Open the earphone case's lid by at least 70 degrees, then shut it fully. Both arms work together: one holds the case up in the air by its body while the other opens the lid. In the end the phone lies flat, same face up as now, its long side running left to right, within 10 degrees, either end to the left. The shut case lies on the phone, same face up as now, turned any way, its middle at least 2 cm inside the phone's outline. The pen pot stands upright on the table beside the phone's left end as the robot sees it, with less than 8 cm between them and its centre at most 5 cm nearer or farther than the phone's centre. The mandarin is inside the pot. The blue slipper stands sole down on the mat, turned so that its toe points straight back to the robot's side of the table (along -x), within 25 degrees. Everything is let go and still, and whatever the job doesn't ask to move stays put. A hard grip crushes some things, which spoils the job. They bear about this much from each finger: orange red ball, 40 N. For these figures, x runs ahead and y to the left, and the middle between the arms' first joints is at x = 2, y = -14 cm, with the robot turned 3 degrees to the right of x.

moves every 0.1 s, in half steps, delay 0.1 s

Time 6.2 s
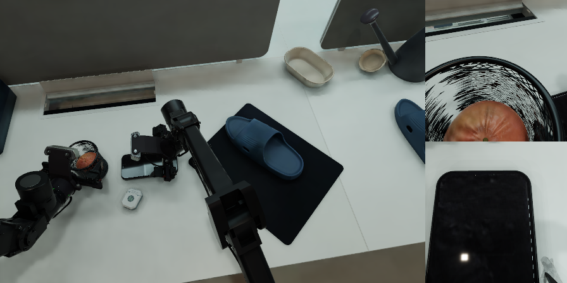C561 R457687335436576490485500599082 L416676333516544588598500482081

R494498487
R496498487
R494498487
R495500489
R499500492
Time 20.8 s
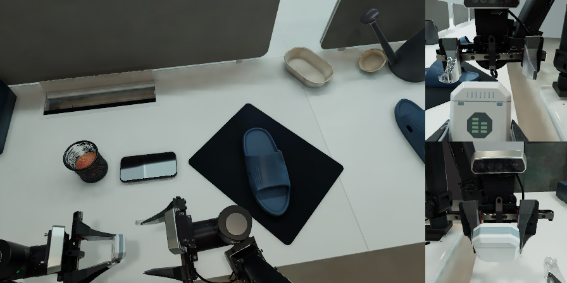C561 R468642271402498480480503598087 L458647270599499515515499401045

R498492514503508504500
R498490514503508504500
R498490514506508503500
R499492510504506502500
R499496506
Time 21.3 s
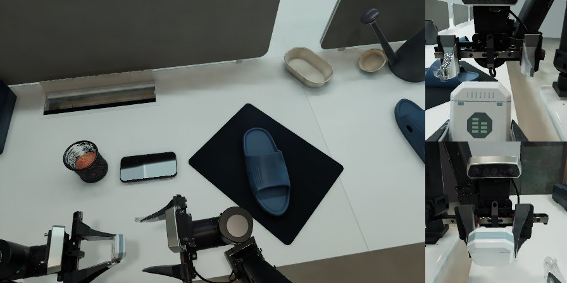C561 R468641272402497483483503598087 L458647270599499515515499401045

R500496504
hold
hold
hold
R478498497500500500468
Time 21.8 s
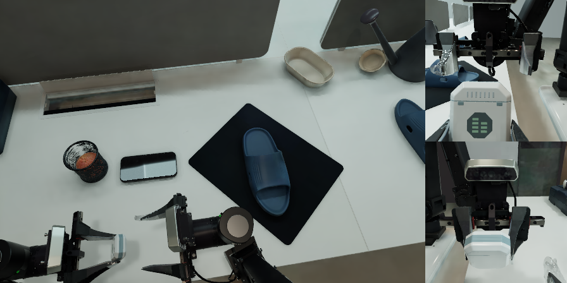C561 R468641272401497484484501599087 L458647270599499515515499401045

R456494495500502498468
R452496496498502498479
R460498497498502498495
R474500499
R484502498
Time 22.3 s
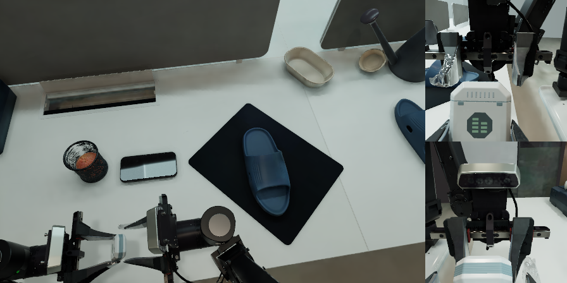C561 R459639271401497484484501599056 L458647270599499515515499401045

R494502499
hold
hold
hold
R498500500500500500494
R498500500500500500494
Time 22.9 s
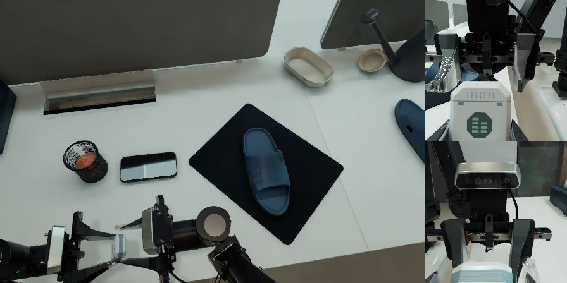C561 R458640271401498485484502599054 L458647270599499515515499401045

R500500500500500500488
R500500500500500500488
R500500500500500500488
R500500500500500500488
R500500500500500500494
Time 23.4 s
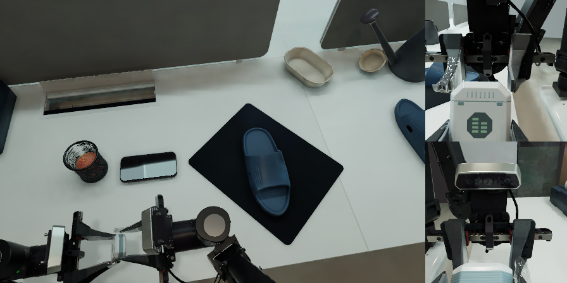C561 R458640271401498484484502599044 L458647270599499515515499401045

R500500500500500500494
R500500500500500500494
R500500500500500500504
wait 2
R500500500501500488500 L498500500499500510490
R500500500503500478500 L494500499498500520490
R500502500507500461500 L492502499493500537490
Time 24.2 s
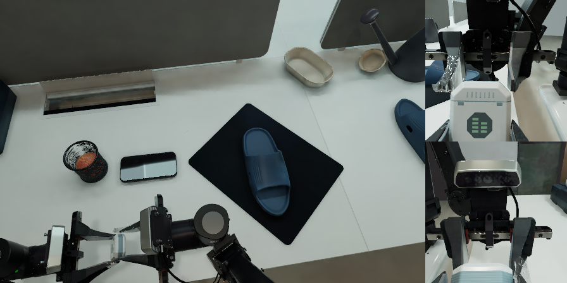C561 R458639271401501484484501599044 L457647270599502516516499401045

R500512500506502448500 L488510497490500551490
R500518496507502440500 L487516492487500559490
R501522494506502438500 L487520490486500561490
R503520494508502438500 L487516490488500561490
R500514496509500441500 L487508492488500561490
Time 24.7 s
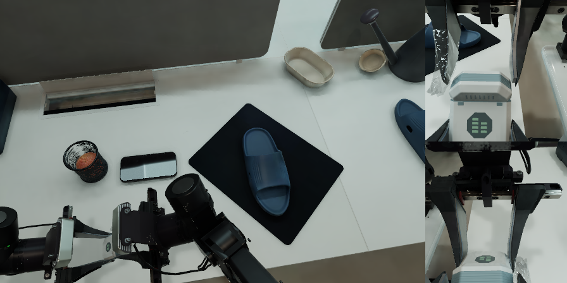C561 R457638271411544486484501599044 L454646270589543514516500401045

R500512496508500453500 L489506493490500547490
R502510496504500464500 L493504493492502533490
R504508497500500482500 L497504494494502517490
R504506497499500492500 L499502496497502508490
R502504496 L499502496
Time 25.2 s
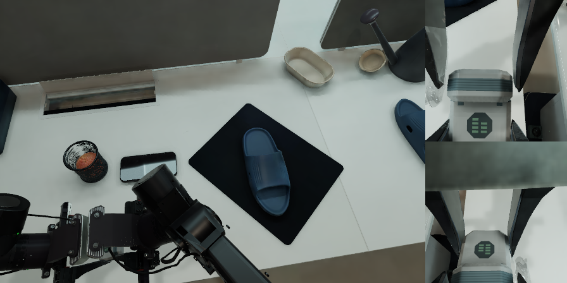C561 R457639271424564487485501599044 L453647270576564512516500401045

R502504498
R502502498
R502502498
R502502498
hold
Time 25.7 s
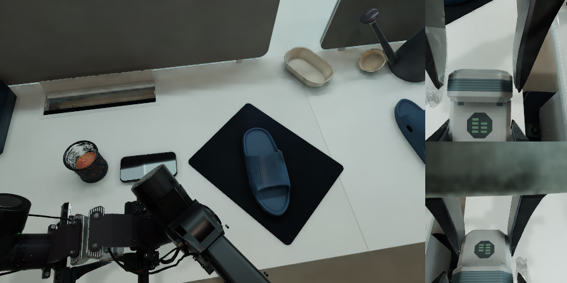C561 R457639271424564487485501599044 L453647269575565512516500401045

hold
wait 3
R502502498499500510500 L502500498501500488490
R504502500497500522500 L504502499503500478490
R502498500496500536500 L508500501504500464490
R501494504495502544500 L510496503507500457490
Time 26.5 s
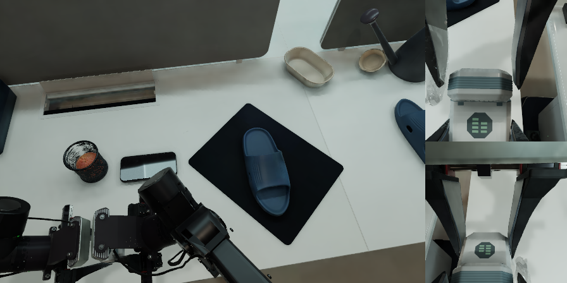C561 R457641270418555486484502599044 L454648269582556512515499401045

R501492504492502545500 L510494503508500453490
R501488506492502547500 L511490505508498451490
R501486506494502550500 L511488507508498451490
R501484508494502550500 L511484507510500449490
R499482508494502550500 L511480509510500449490
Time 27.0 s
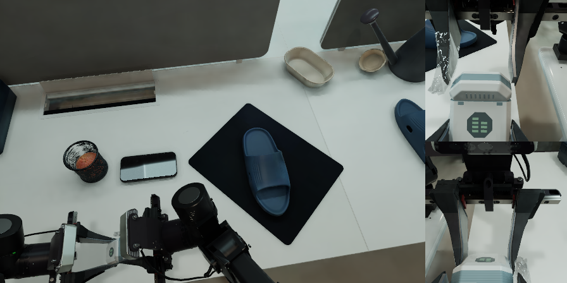C561 R458642270404523484484502599044 L456650269596524514515498401045

R499480508494500550500 L511478507510498449490
R500474504497500544500 L509474505511498457490
R500472502500502536500 L507470505512496465490
R500472500501502524500 L504472502509498479490
R500480500499502512500 L502478500505498489490
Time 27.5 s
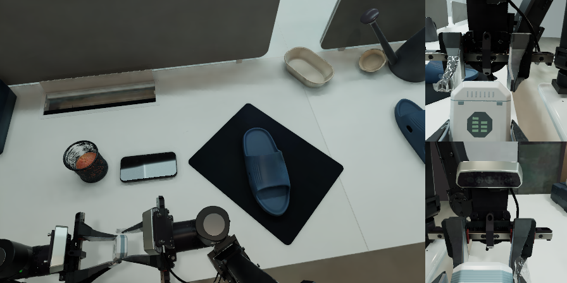C561 R458642271401496484484502599044 L457649270599497515515498401045

R500484500501502506500 L502482500503498494490
R500490500 L502488500
R500490500 L502490500
R500490500 L502490500
R500492502 L500490502
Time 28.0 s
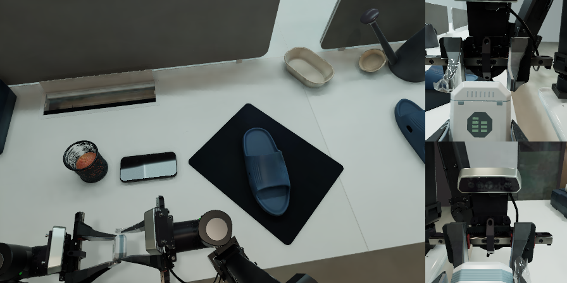C561 R458640271401494484484502599044 L458648270599495515515499401045

R498496502 L500494500
hold
hold
hold
hold
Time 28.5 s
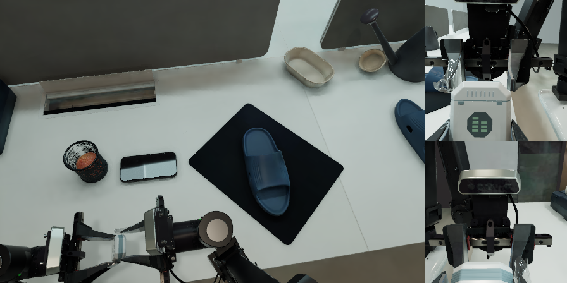C561 R458640271401493484484501599044 L458647270599494515515499401045

R502500502500500500531
R504500502500500500531
R532500502498496500522
R558496501498494500505 L498504504
R573490499500498496500 L494514515
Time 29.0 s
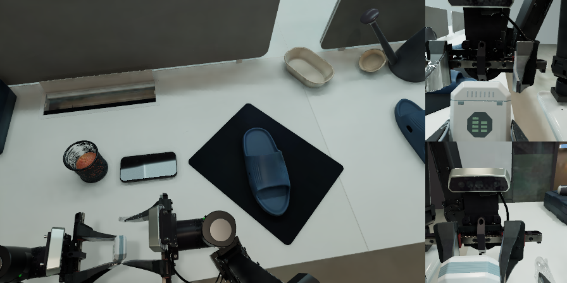C561 R463640274401493489489502599074 L458647269599494514514499401045

R573486493503500494500 L491522527
R572486491499506488500 L490534551484488518490
R570488489498512486500 L493538570470478534490
R560486485498512486500 L495546586458466545490
R554492487496510485500 L497554588454462549490
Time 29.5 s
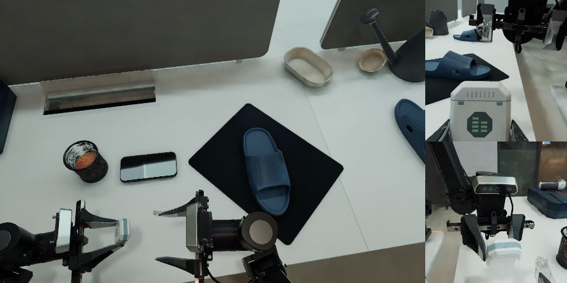C561 R479634275400499501501500600074 L457651283596511526527489404045

R532498488495502491500 L498550584456460547490
R512502487497494496500 L500542581458462545490
R502502486498492500500 L500538583460458543490
R502498486498492500500 L500538583460456543490
R501496488500492500500 L498538582461452541490
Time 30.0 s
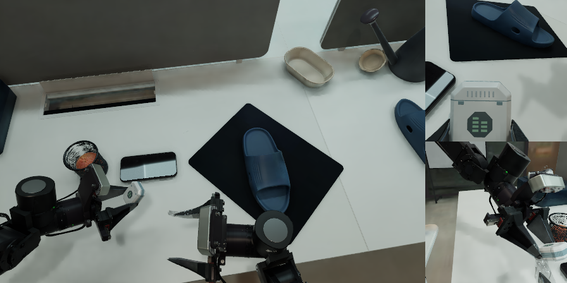C561 R483634274400504506506501600074 L458658304573552544561479424045

R501498488498492500500 L496536582463450540490
R501496492500494500500 L494538578467446540490
R501498494 L495540576469444540490
L493550570473444539490
L490560565475442539490
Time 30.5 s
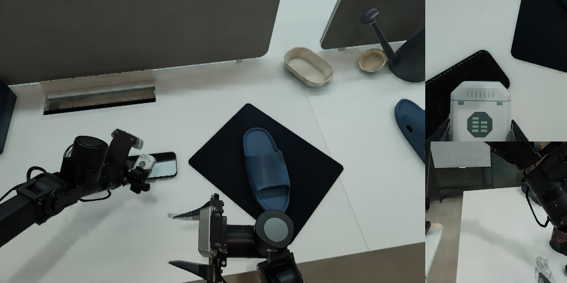C561 R483634273400504502502501600074 L460665325534579552590488459045

L488580547480456530490
L486594531487468523490
L488578515493484511490
L489550507497492506490
L495520505
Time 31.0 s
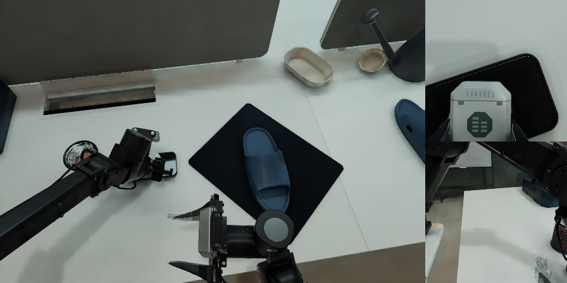C561 R483634273400504502502502600074 L459683331511587548598500479045

L495514505
L494512501
L492508499
L494504501
L494504501
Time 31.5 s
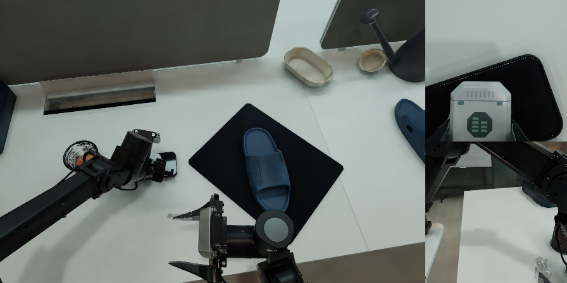C561 R483634273400504502502501600074 L460684332511587549598499479045

L494502501
L494502501
L494502501
L496502500
hold
hold
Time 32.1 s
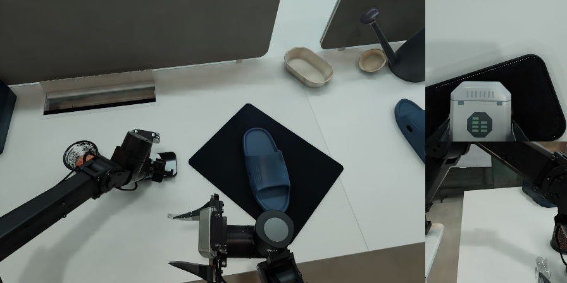C561 R483634273400504502502501600074 L459684332510587549598500480045

hold
L500500500500500500521
L500500500500500500521
L499484496500500500519
L499468492
L498444488
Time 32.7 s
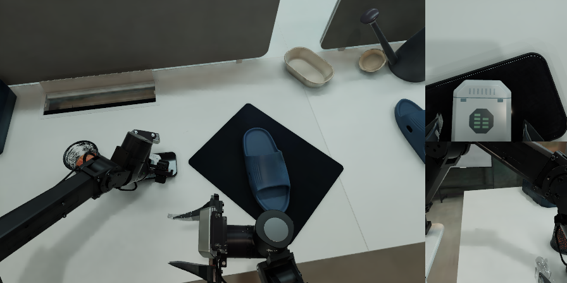C561 R483634273400504502502501600074 L458684331509587548598501480064

L498426488
L498420486
L498426482
L498436482
L498444484
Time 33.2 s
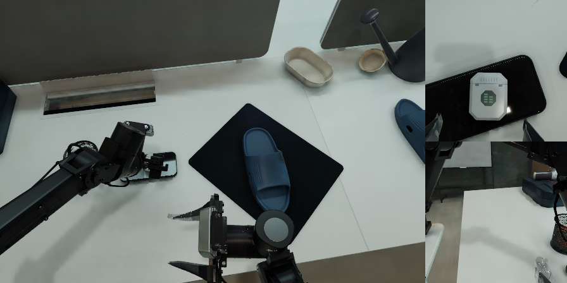C561 R483634273400504502502501600074 L458668329510587549598500480064

L498466488
L499484492
L500492496
L500494496
L502494498
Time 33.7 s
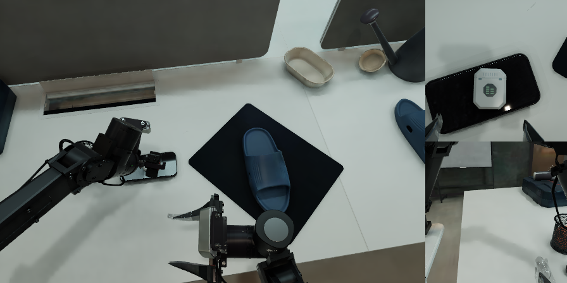C561 R483634273400504502502501600074 L457664327509587549598501480064

L502494498
L502494498
L500494500
hold
hold
hold
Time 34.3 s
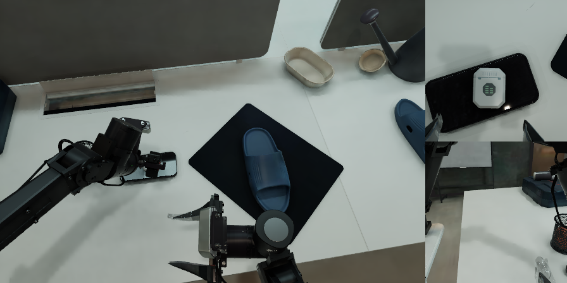C561 R483634273400504502502501600074 L458664327510587549598500480064

hold
hold
hold
hold
hold
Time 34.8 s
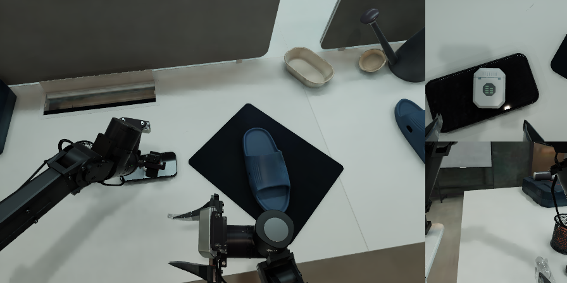C561 R483634273400504502502501600074 L458664327510587549598500480064

hold
hold
hold
hold
hold
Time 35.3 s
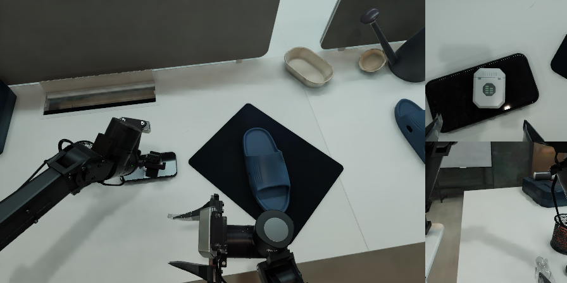C561 R483634273400504502502501600074 L458664327510587549598500480064

done
